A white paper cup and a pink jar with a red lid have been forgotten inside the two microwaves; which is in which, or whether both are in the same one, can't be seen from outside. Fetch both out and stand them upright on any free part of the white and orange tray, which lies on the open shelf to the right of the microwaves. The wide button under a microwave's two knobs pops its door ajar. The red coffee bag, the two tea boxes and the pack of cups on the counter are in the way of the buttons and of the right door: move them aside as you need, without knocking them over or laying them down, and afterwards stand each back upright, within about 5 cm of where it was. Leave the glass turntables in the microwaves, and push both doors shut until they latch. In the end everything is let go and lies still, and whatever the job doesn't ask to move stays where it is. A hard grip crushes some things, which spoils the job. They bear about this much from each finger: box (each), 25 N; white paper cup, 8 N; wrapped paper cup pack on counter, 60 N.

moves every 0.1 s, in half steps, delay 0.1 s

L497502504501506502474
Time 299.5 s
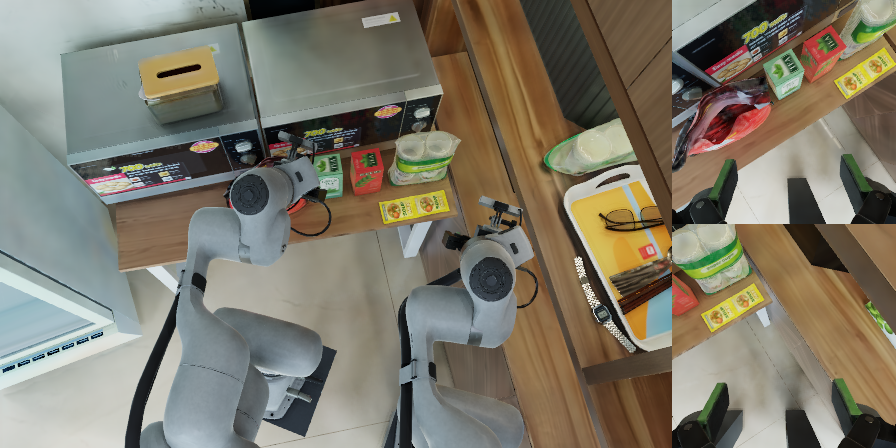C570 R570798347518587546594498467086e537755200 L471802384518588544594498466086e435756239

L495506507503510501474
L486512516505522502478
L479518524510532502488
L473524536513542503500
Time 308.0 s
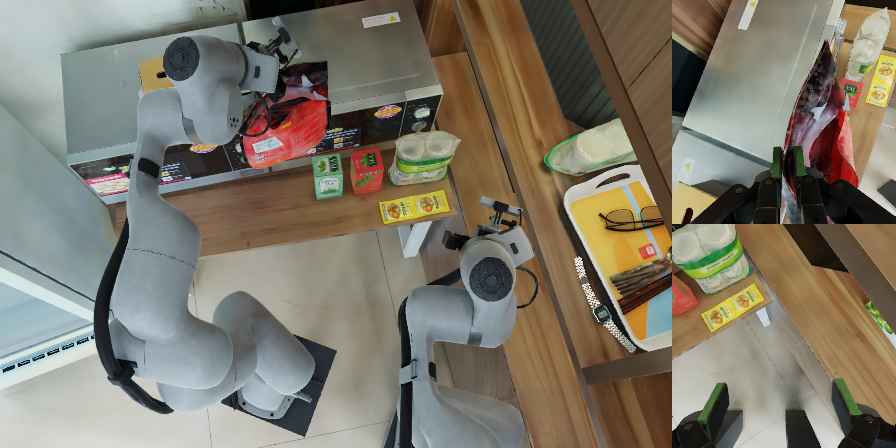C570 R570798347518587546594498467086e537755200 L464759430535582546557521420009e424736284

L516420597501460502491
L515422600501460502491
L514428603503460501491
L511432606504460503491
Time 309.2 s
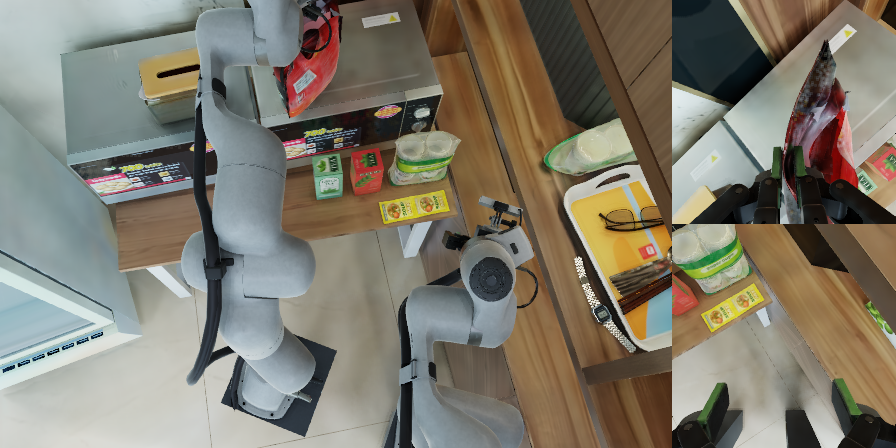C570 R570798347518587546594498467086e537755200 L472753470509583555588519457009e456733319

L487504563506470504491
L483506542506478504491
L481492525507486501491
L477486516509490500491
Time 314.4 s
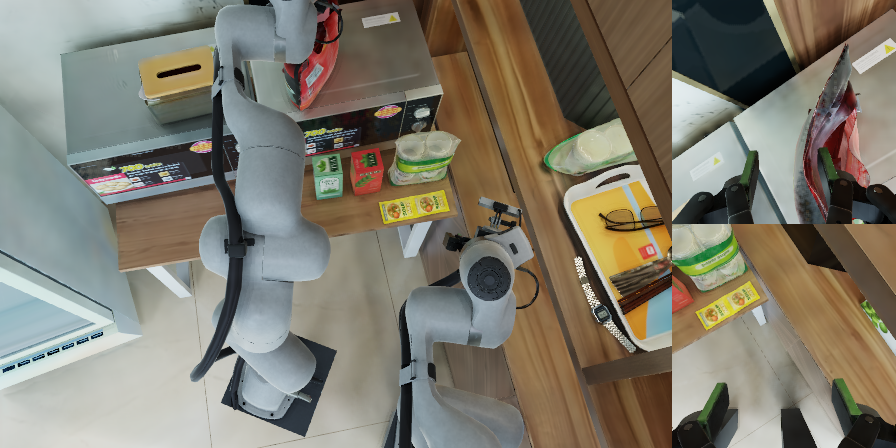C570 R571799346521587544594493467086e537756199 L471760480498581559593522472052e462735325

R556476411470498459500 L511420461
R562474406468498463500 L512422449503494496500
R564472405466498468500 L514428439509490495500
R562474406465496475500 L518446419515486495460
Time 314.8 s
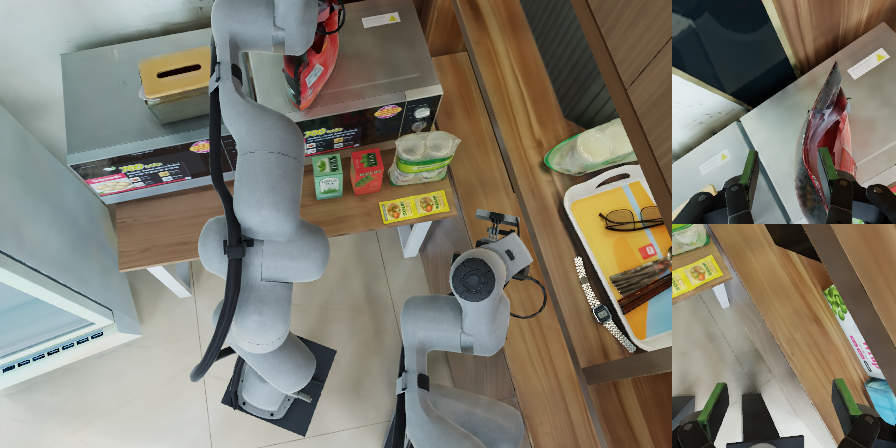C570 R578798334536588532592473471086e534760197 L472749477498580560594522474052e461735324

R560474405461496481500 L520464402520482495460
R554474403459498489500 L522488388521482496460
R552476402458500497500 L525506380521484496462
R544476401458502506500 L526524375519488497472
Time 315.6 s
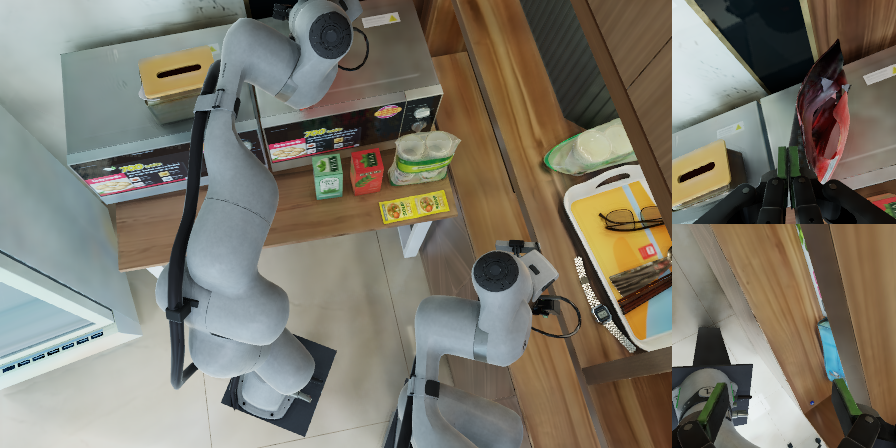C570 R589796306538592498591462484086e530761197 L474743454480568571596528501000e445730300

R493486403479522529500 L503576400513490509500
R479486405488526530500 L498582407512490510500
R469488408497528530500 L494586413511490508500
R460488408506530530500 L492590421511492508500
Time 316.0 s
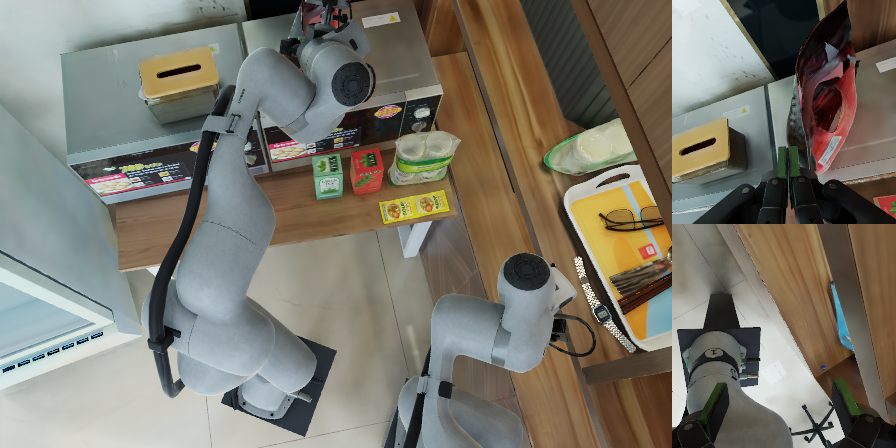C570 R589795292525595484593472477086e529761197 L475753443471563572594531510000e440731290

R457488405514532529500 L488592428509492509500
R457488405522534529500 L486594433509494509500
R458488404526534529500 L485594440510496506500
R463486404530534532500 L486594446510498506500
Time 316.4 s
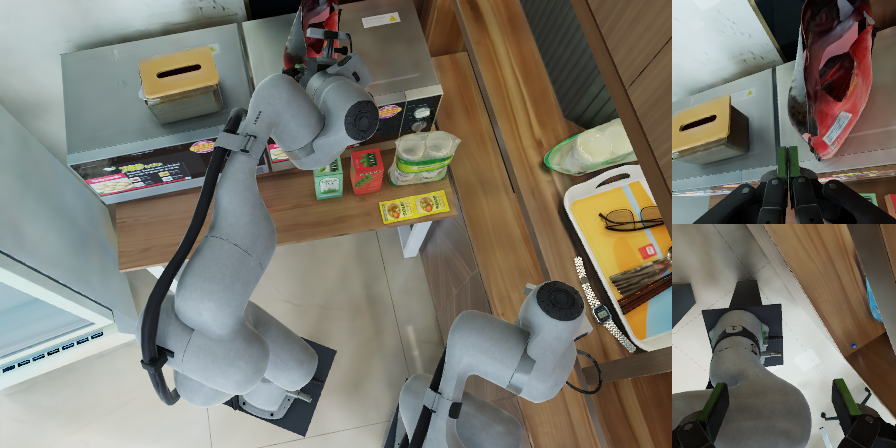C570 R584795279509598485592486463086e524768195 L472766435464560571592535517000e438732284

R467482404531532534500 L485594449509498504500
R477478406532528537500 L486594454509500504500
R485474409531526540500 L485594456509500504500
R495472415530520541500 L485594461508502503500
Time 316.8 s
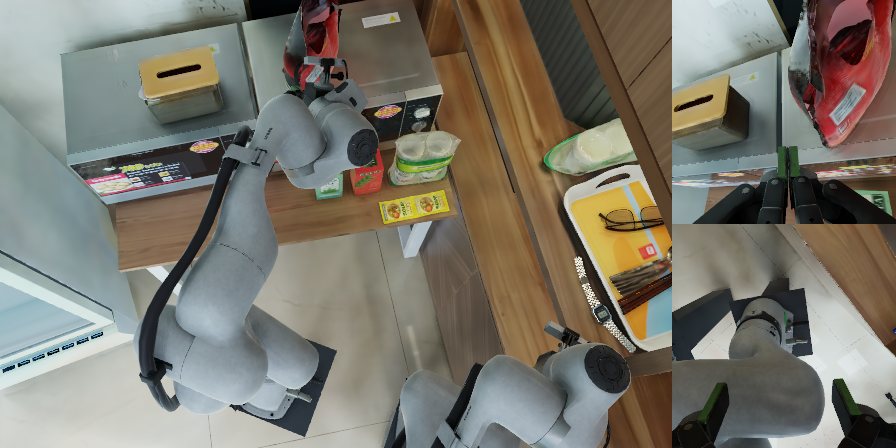C570 R581793267493600496587504451086e519778191 L469777431460558571591536522000e438732280

R501468419527516540500 L486596462508502503500
R503470436521510532500e495490507 L486596462507504501500
R504472451515508526500e495482512 L485594465505504502500
R500478469508504516500 L486594467505506502500
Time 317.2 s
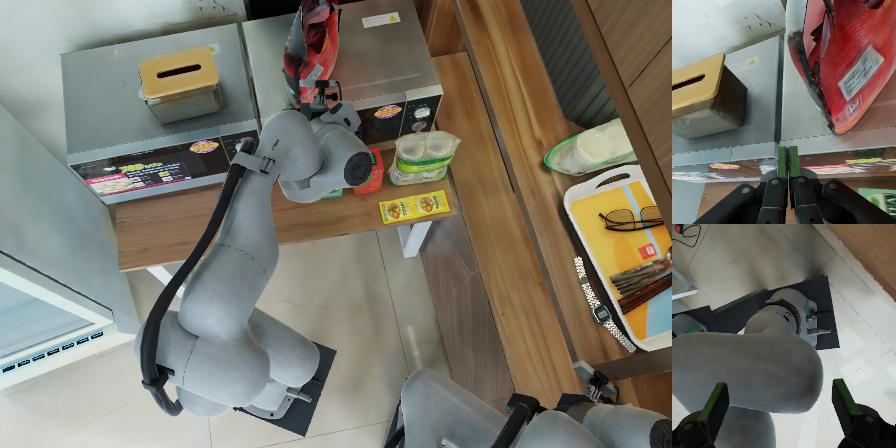C570 R582791254474596513579528445086e519782189 L465793428457556571589537525000e438733279

R497482481504502512500 L485594470505506502500
R495486491502500508500 L486596471504506500500
R495488494501500506500 L486600473504506500500
R493488495501500506500 L486602478502506499500
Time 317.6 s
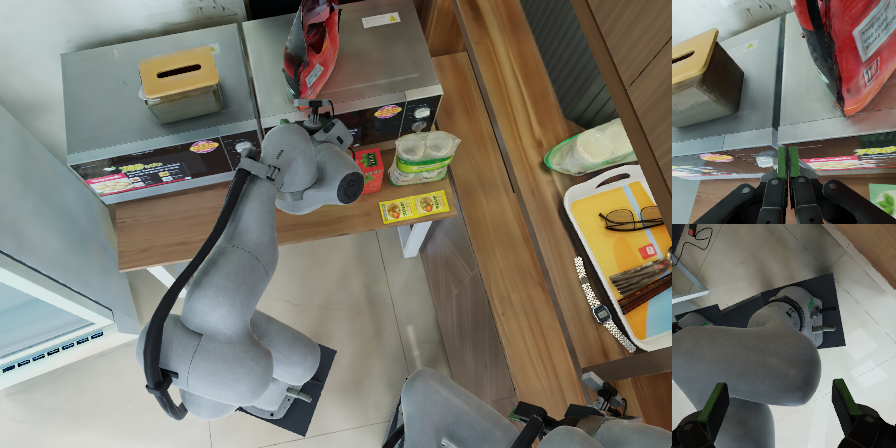C570 R583790252471595515577532445086e519782190 L460806425456554572589538527000e440732279

R493488495501500506500e484476522 L487604479502506499500
R496490496e484476522 L486606480501506497500
R498492496 L486606480499506498500
R499496498 L484606481498508496500
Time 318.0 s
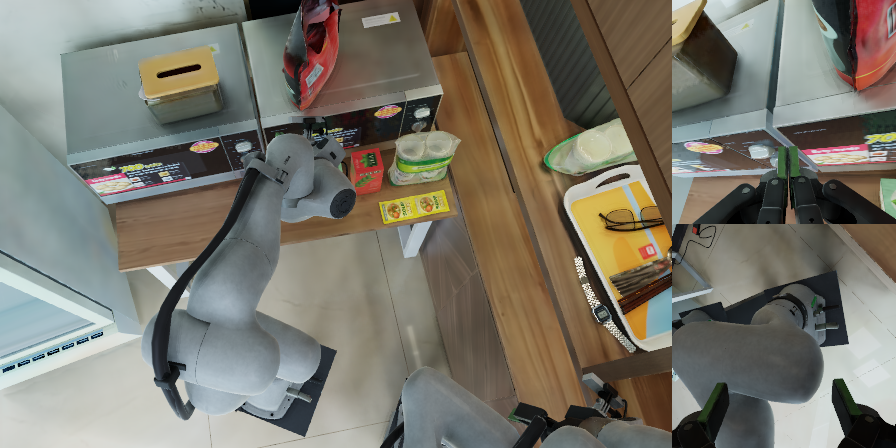C570 R582789251469594516576534445086e517780191 L456819423455552572588538527000e442731282

L485606483498508496500
L485606483498508496500
L487606482498508496500
L487608482496508496500
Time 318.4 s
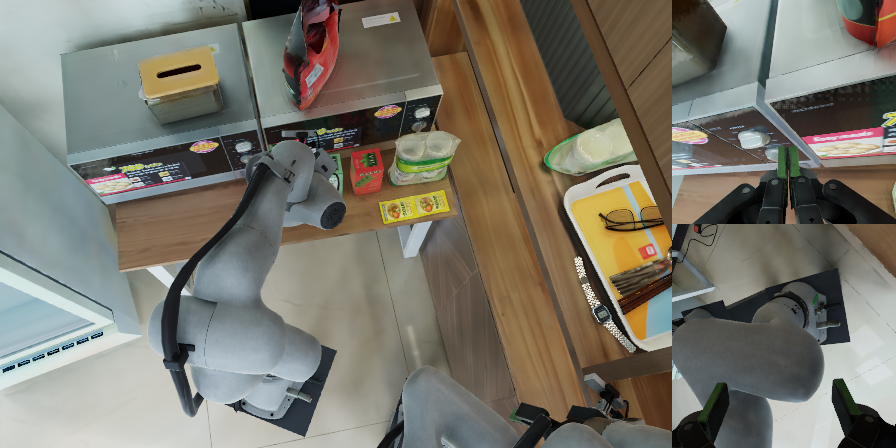C570 R582788251468593515576535445086e516778193 L451833422455552573588538527000e445730289

L487608482496508496500
L487608482495508494500
Re495500503 L487608482495508494500
Re495500503 L487608482495508494500
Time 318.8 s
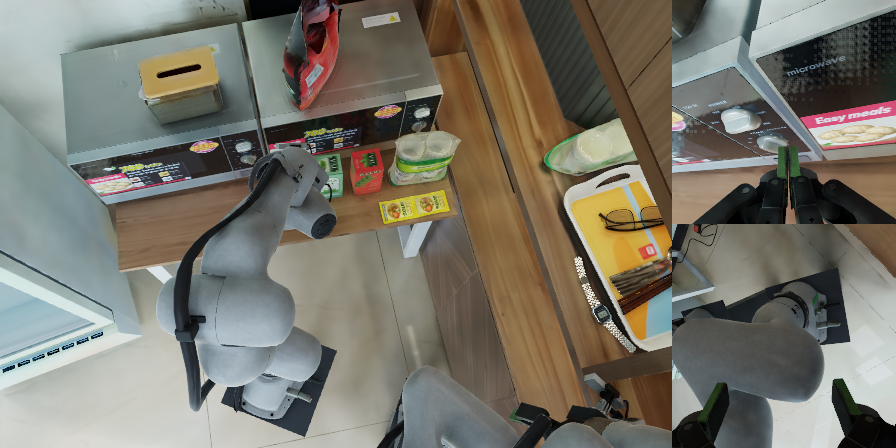C570 R582788251468593515576535445086e516778193 L447846422456552573589538526000e448730299

L485608483495508494500
L486608485493510495500
L483606488493510495500
L484602490494508496500
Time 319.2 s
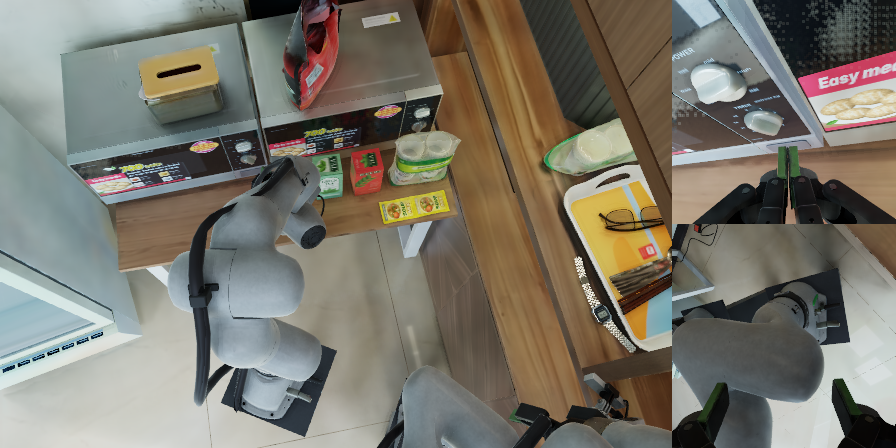C570 R582788251468593515576535445086e516778193 L442860420459554574590537524000e451731310

L486594494494508496500
L491578496496506496500
L494566496496506497500
L496554496498506496500
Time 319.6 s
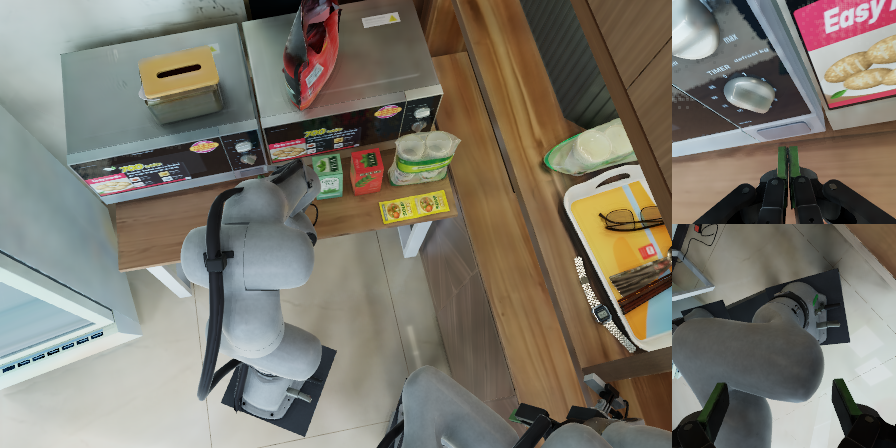C570 R582788251468593516576535445086e516778193 L438872419461556573591536522000e455734321

L499544494499506498500
L501538493499506498500
Re493494508 L504532494499506498500
Re493494508 L505524493499506498500
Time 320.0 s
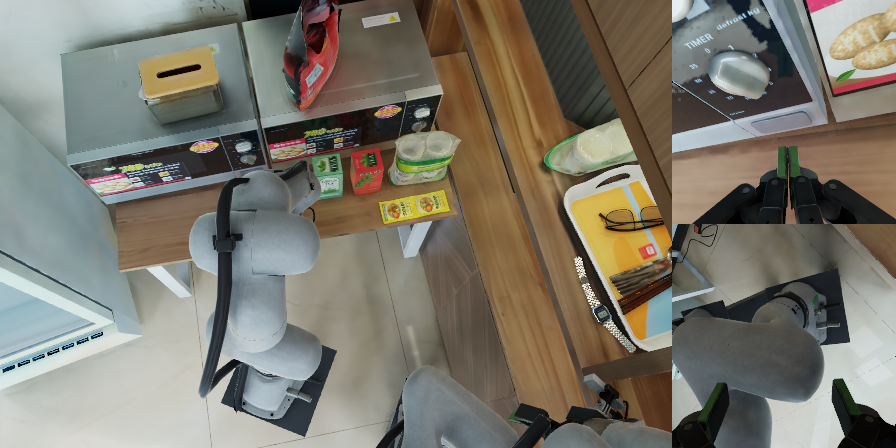C570 R582788251468594516576535445086e515778194 L436879419461556573591536521000e457736328

L505522493499506498500
L507522492499506498500
R504502503 L507522492498506496500
R504502503 L509520491498506496500
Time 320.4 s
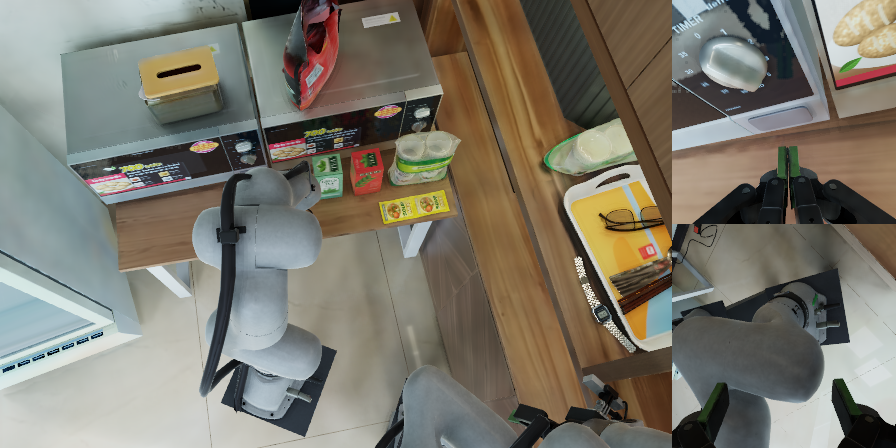C570 R582788251469594516576535445086e514778194 L435881419462557573591536520000e458738331

R504500503 L510516493499506498500
R504500503 L512510492
R504500503 L513508491
R504500503 L516506492
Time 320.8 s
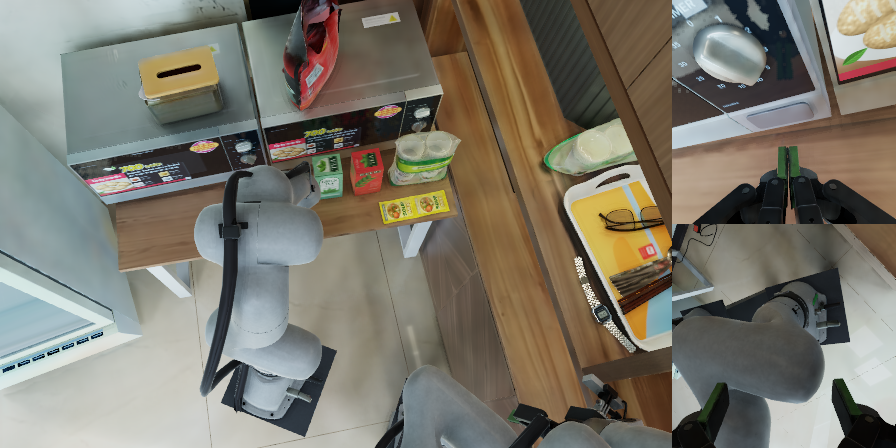C570 R581788251468594515576535445086e514777194 L434883419462557573591536520000e458738333

R504500503 L516504492
L513504491
L511502490
L506502490
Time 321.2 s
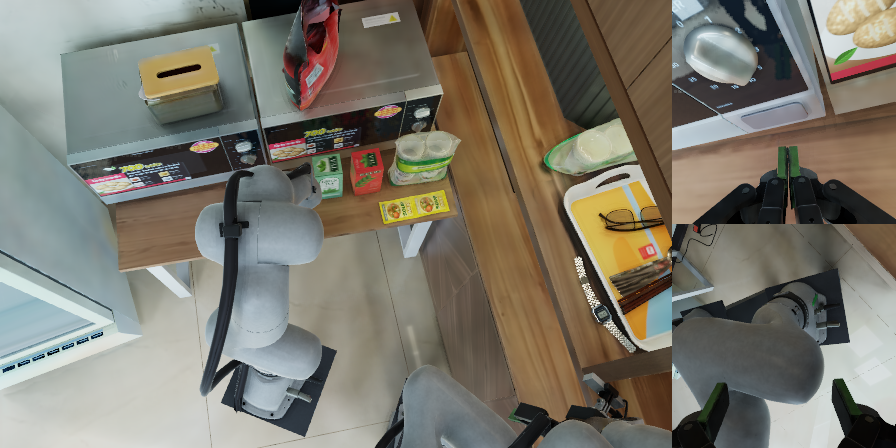C570 R582788251468594515576535445086e514777194 L436883419464557574592535518000e459739333

L503500492
L499498494
L496496497
L497494499
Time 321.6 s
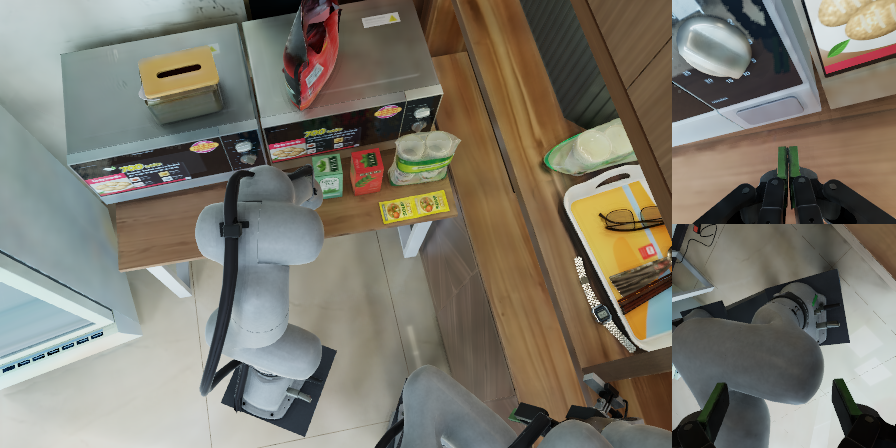C570 R582788251469594515576535445086e514777195 L437884418464557574592535518000e459739333

L500494500
L500494500
L503494501
L502494499
L502496499
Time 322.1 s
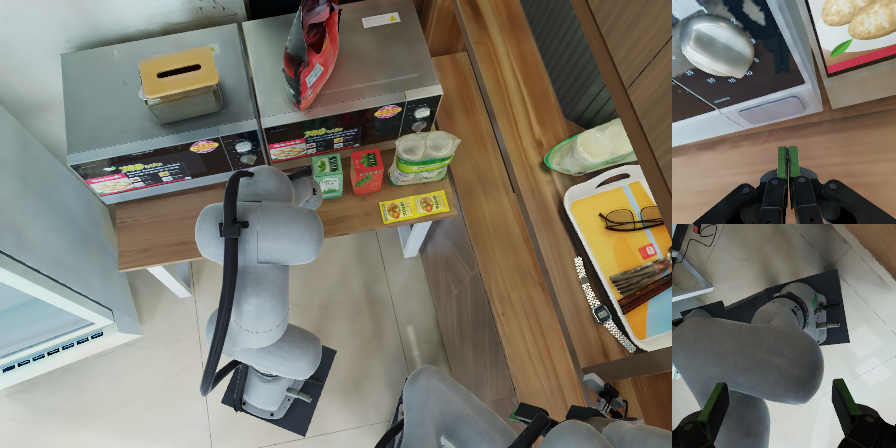C570 R582788251469594515576535445086e514777195 L436884418464557574592535518000e459738333

hold
hold
hold
hold
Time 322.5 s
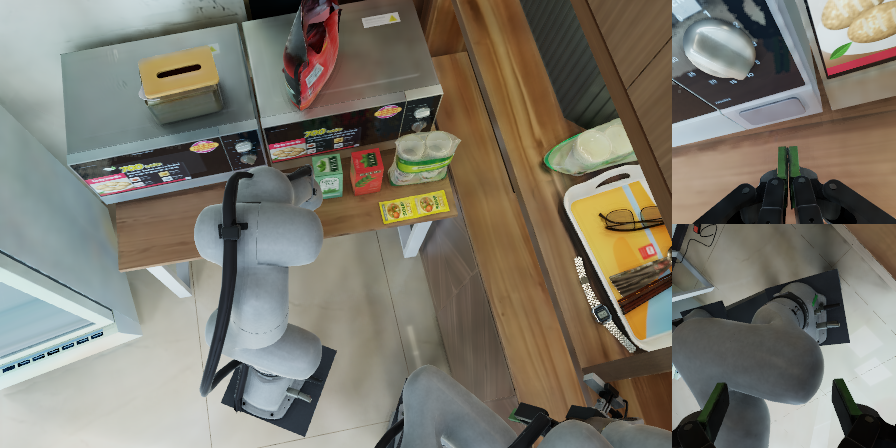C570 R582788251469594516576535445086e514777195 L436883418464557574592535518000e458738332

hold
L496504509
L492506515
L485512532
L480518548
L477522556
L479530556
L486532547
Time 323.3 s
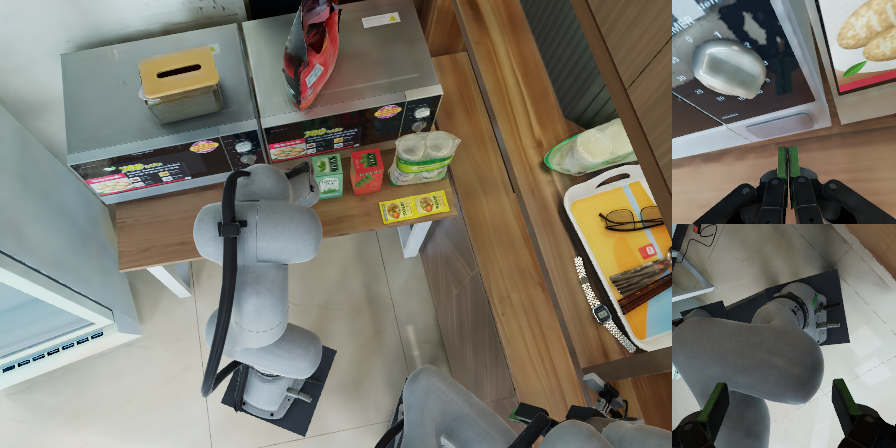C570 R582788251469594516576535445086e514777195 L434882423464555575592535519000e458739334

L494532541494500496500
L498530537494500496500e494524541
L500528536493500495500e491522536
L496526531494500496500
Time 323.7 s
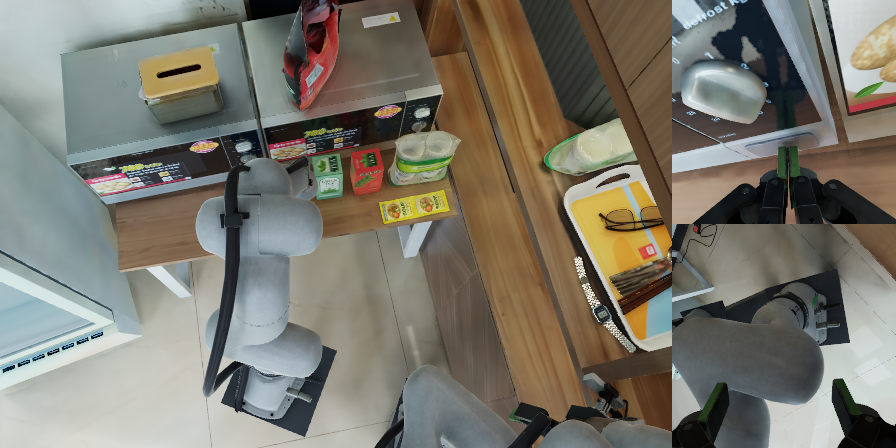C570 R582788251469594516576535445086e514777195 L432883427463554575592535519000e458741337

L494524528492500497500
L497524524493502499500
L497522521493502499500
L498518519493502499500
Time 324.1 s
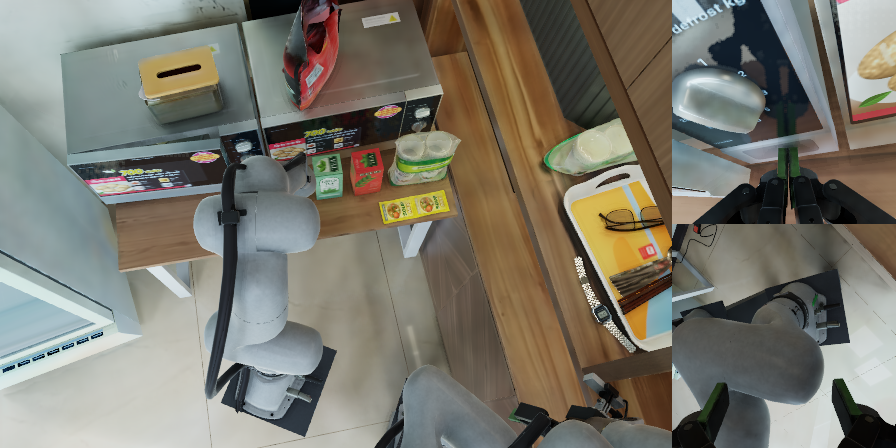C570 R582788251469594516576535445086e514777195 L432884429463555575592534519000e457742339

L501516515493502499500
L505512497494502501500
L508508480494502501500
L517500453492502502500e488484472
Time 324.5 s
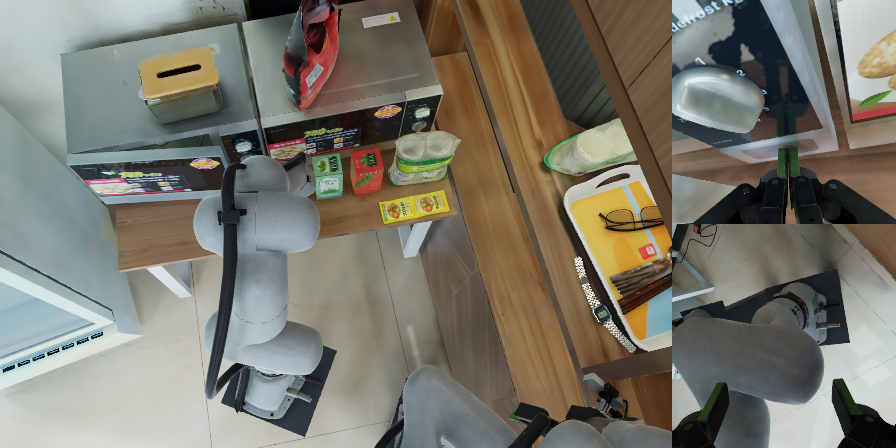C570 R582788251469594516576535445086e514777195 L432884429464556575592534519000e457742339

L522488433490502503500e486472451
L526468422483502511500
L526450418478500518500
L536430426472502521500
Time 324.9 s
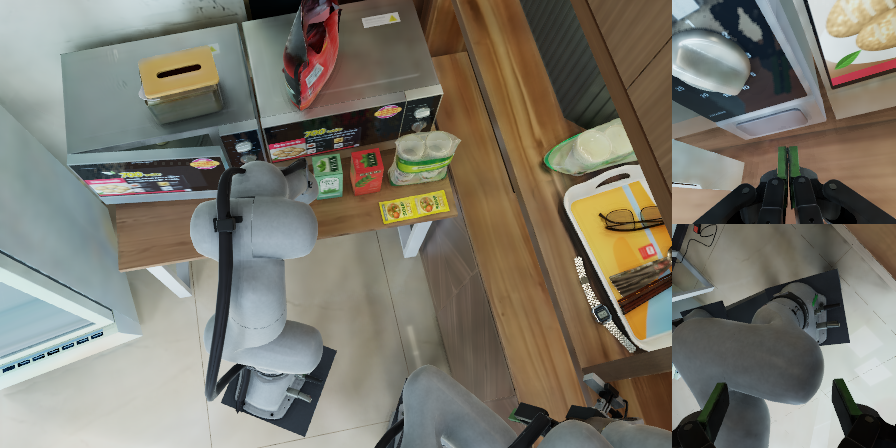C570 R582788251469594516576535445086e514777195 L435884421463559572591538516000e456739333

L548416431469504518500
L564396441471506514500
L571382446477508512500
L571372455479514508500
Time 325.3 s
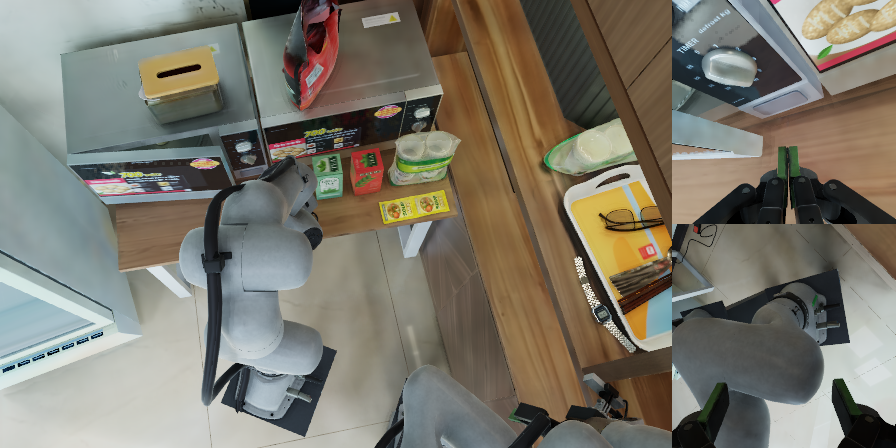C570 R582788251469594516576535445086e514777195 L440873412456563564586549510000e454733317

L569366459482520505500
L553372471481526503500
L539376480482530500500
L521392492481534498500
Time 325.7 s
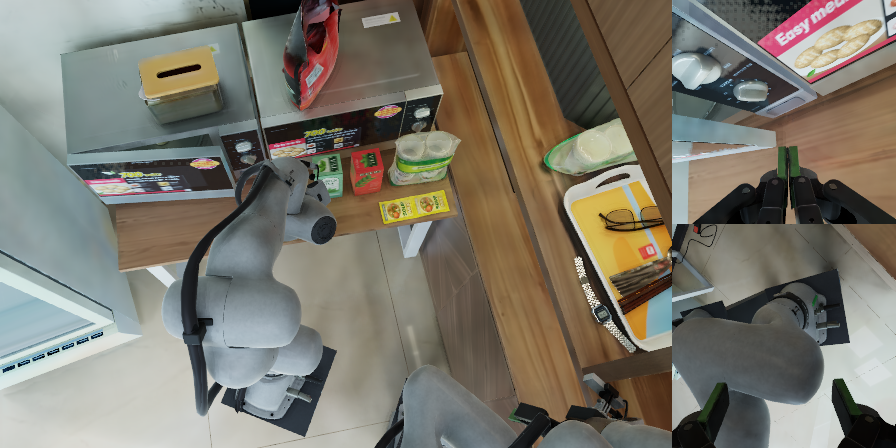C570 R582788251469594516576535445086e514777195 L448855408457567561584555499000e449730294

L504406500480536496500
L489422505479536495500
L484434513479538495500
L478444518479538495500
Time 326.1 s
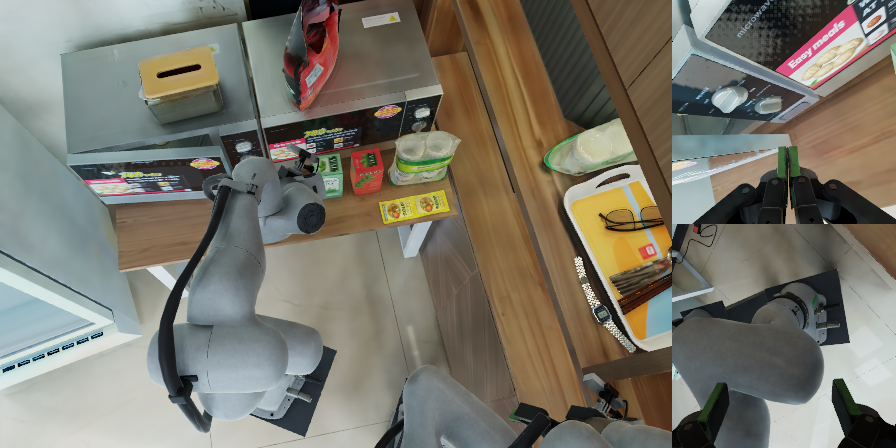C570 R582788251469594516576535445086e514777195 L448841408466572560581555480000e444732278

L476450523479540495500
L472454530480540492500
L472454537480542492500
L466452544479544493500
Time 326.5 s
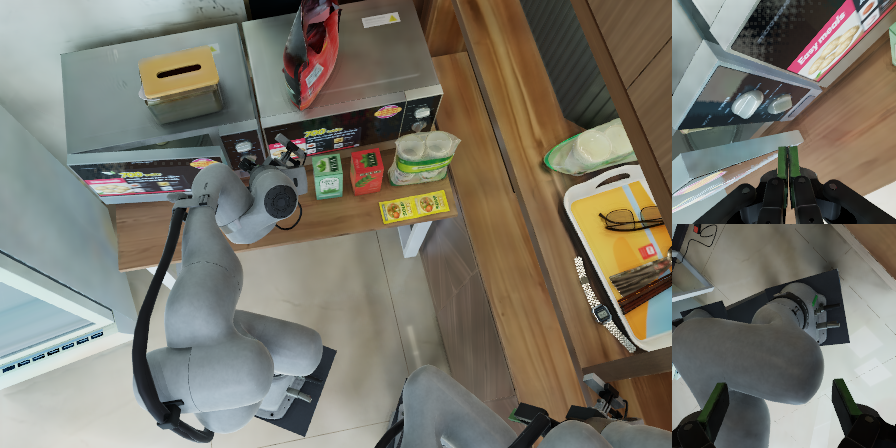C570 R582788251469594516576535445086e514777195 L442834409476579557577551461000e437735272

L458454550478546496500
L447456551476546497500
L439458553474548497500
L434460556472548498500
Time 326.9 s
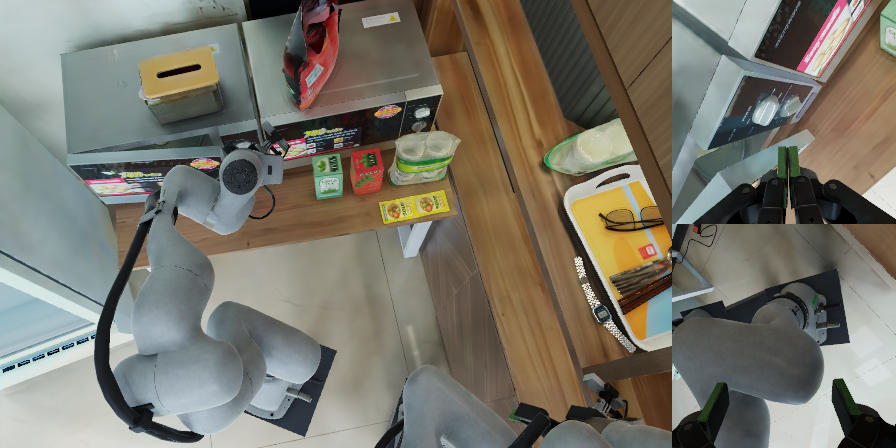C570 R582788251469594516576535445086e514777195 L436829413488585552568545442000e427738271

L430460556470548499500
L429464558472548498500
L432466557475544499500
L445472550479536499500e475498575
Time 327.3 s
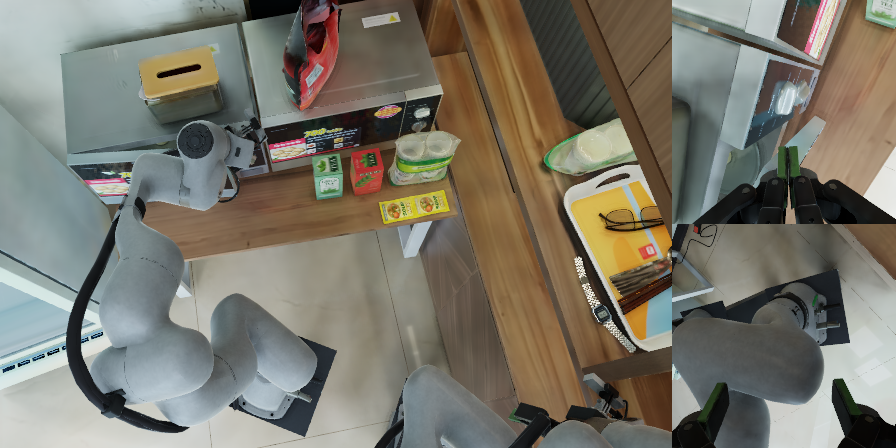C570 R582788251469594516576535445086e514777195 L424824418501592540551534421000e415741277

L452474547482530500500e487494572
L458478541485524501500
L460480540486520503500
L463482539487516502500
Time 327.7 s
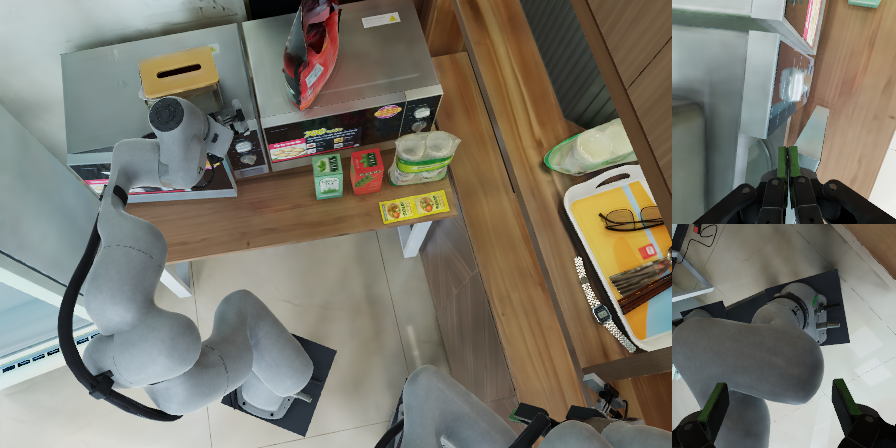C570 R582788251469594516576535445086e514777195 L418822422508595531538526411000e410743283

L467484537490514503500
L472484534493510504500
L474484533493508504500
L475484531493508504500
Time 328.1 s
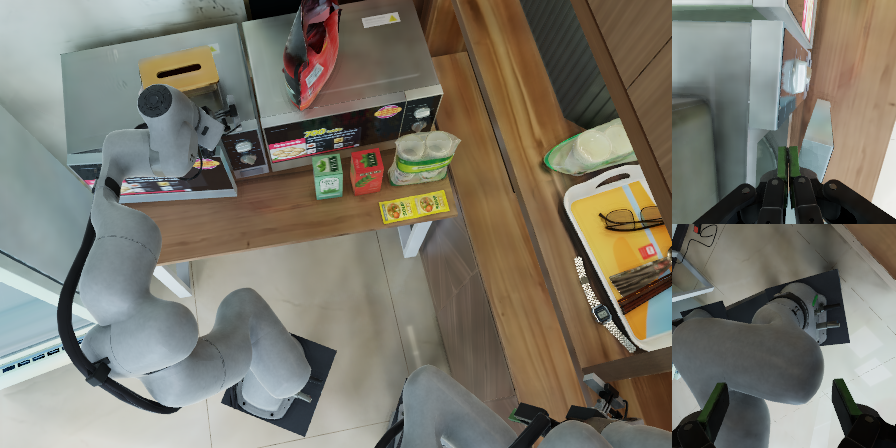C570 R582788251469594516576535445086e514777195 L414821423510596527532523408000e408743287

L473484531492510502500
L475484531493508504500
L480484528495506503500
L484484526
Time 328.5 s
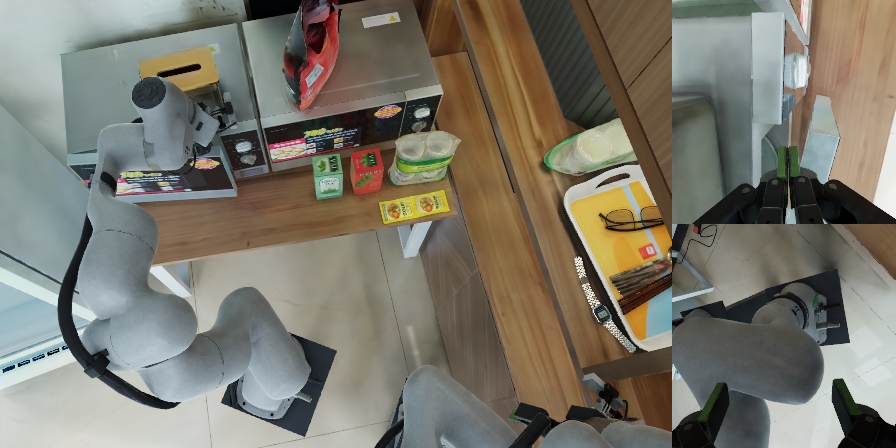C570 R582788251469594516576535445086e514777195 L412821425511597524528520406000e408743290

L487486522
L488486522
L488486522
L489488519
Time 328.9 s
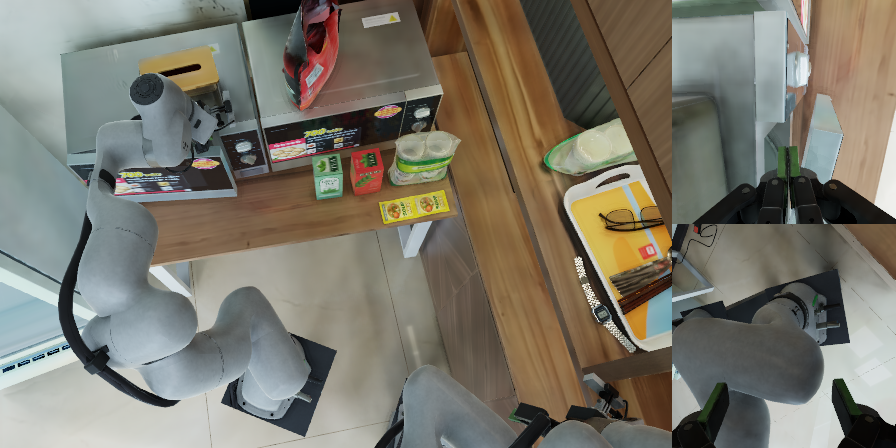C570 R582788251469594516576535445086e514777195 L412820425511597523527519406000e408743291

L491492513
L495496507
hold
hold
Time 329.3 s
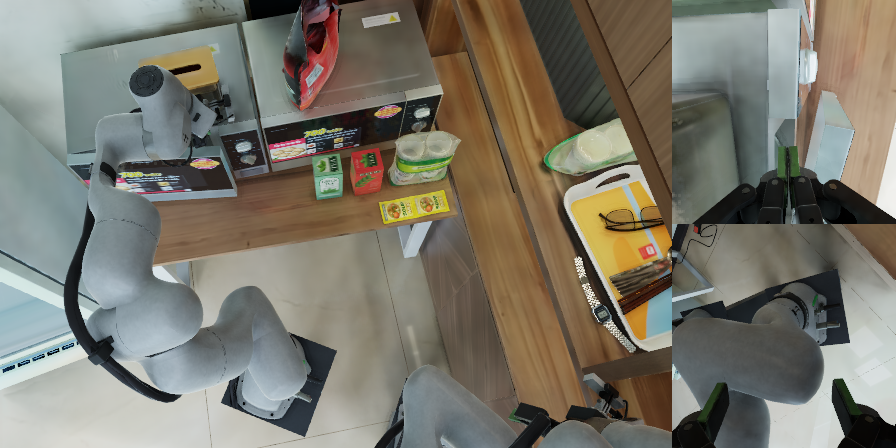C570 R582788251469594516576535445086e514777195 L411818428509597522527519406000e410741294

L500502496
L501502497
hold
L503500496
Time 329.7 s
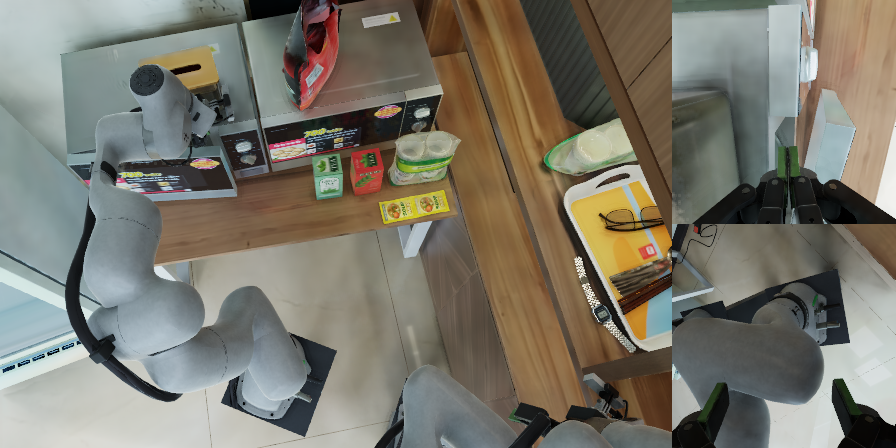C570 R582788251469594516576535445086e514777195 L410819428509597522527519405000e411741295

L504500498
L504500498
L504500498
L504500498
L504502498
L504502498
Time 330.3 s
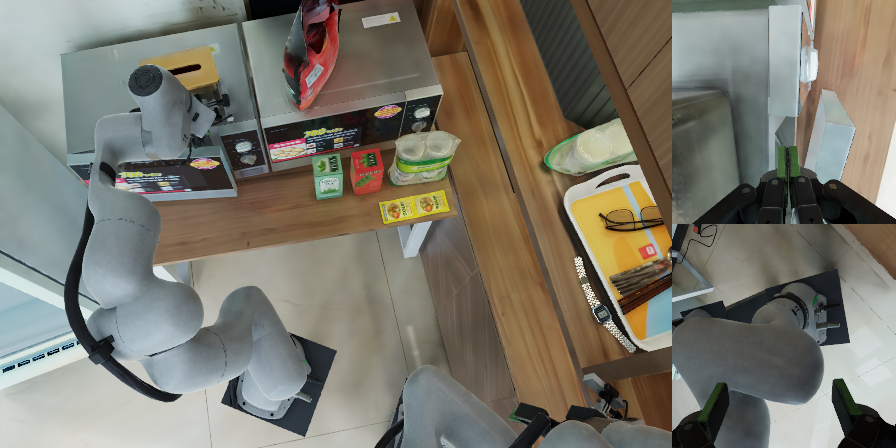C570 R582788251469594516576535445086e514777195 L410819428510597522527519406000e410741294

L504502498
L504502498
hold
hold
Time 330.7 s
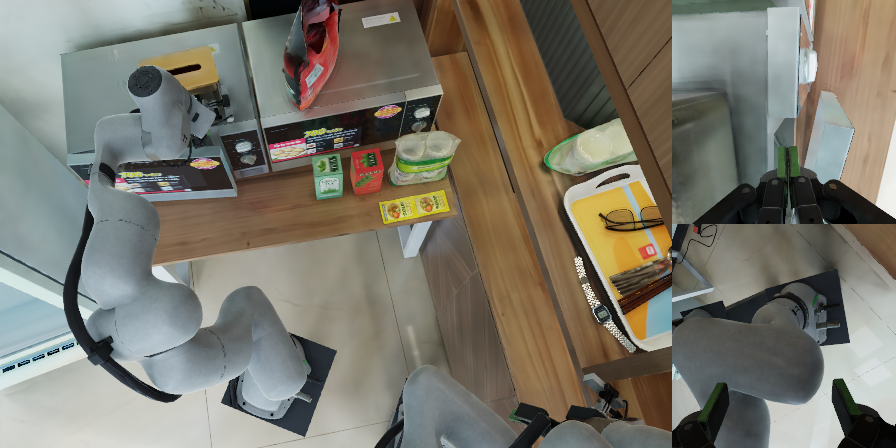C570 R582788251469594516576535445086e514777195 L411819428510597522527519405000e410742294

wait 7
L497510499
L497518499
L496540500
L495560503
